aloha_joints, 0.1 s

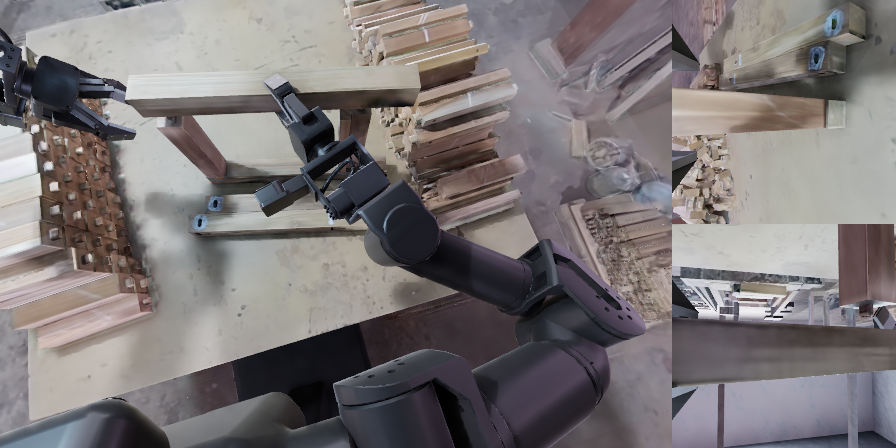R joints 0 -66 17 -142 34 33 7, 484 -202 316, 94 35 -1, 1 0 100, 45. L joints 73 151 65 -65 -114 -4 69, 550 59 267, -16 -70 -70, 97 -22 0, 60. Camera 149 -201 725, 24 -8 -97, -27 -96 1
[1.267, 2.628, 1.133, -1.134, -1.994, -0.078, 1.209, 0.56, 0.007, -1.151, 0.297, -2.482, 0.600, 0.568, 0.116, 0.42]

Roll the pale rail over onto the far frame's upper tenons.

[1.267, 2.628, 1.133, -1.134, -1.994, -0.078, 1.209, 0.57, 0.008, -1.149, 0.297, -2.479, 0.607, 0.571, 0.104, 0.00]
